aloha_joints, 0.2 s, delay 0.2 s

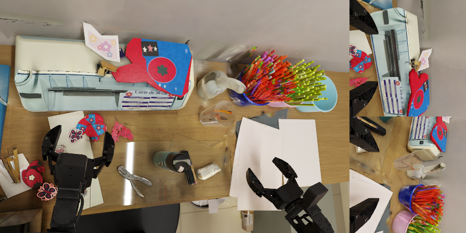R joints 61 -21 -24 -132 -22 17 17, 249 -338 148, 76 21 -62, 26 -97 -1, 105. L joints 34 11 2 -139 9 44 -2, 373 213 168, 81 -15 -56, -17 -99 2, 105. Camera 316 197 842, 12 -33 -94, -4 -94 32
[0.589, 0.197, 0.027, -2.426, 0.154, 0.771, -0.043, 1.00, 1.073, -0.368, -0.418, -2.307, -0.384, 0.303, 0.300, 1.00]

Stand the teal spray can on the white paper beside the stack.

[0.589, 0.197, 0.027, -2.426, 0.154, 0.771, -0.043, 1.00, 1.086, -0.395, -0.381, -2.324, -0.343, 0.286, 0.321, 1.00]
